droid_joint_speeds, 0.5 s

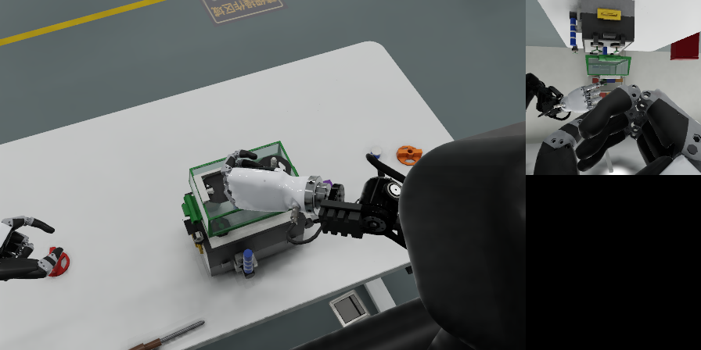R joints 31 -9 48 103 132 8 35, 458 -4 215, 66 -3 -75, 3 100 -2, 28, tips -68 113 186, -76 166 204, -73 119 151, -92 124 140, -112 129 130. L joints -8 42 -92 -79 75 -38 1, 439 322 243, 15 -95 -28, 99 15 -1, 32, tips 49 112 185, 52 180 196, 53 126 143, 74 131 135, 94 134 126. Camera -26 173 968, 51 -22 -83, -39 -92 0

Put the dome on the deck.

[0.00, -0.04, -0.09, -0.07, 0.03, -0.01, -0.13, 1.00, 0.000, 0.000, 0.000, 0.000, 0.000, 0.000, 0.000, 0.000, 0.000, 0.000, 0.000, 0.000, 0.000, 0.000, 0.000, 0.00, 0.00, 0.00, 0.00, 0.00, 0.00, 0.00, 0.60, 0.000, 0.000, 0.000, 0.000, 0.000, 0.000, 0.000, 0.000, 0.000, 0.000, 0.000, 0.000, 0.000, 0.000, 0.000]
